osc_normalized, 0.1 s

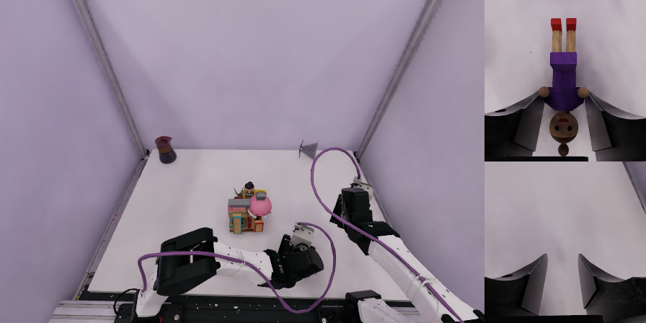R 284 -331 134, 72 -32 -61, -40 -92 1, 42. L 188 -161 43, 73 -41 -55, -47 -88 4, 54. Camera -126 16 825, 70 2 -71, 2 -100 -1

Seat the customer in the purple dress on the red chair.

[0.000, 0.000, 0.000, 0.000, 0.000, 0.000, 0.01, 0.000, 0.000, 0.000, 0.000, 0.000, 0.000, 0.70]
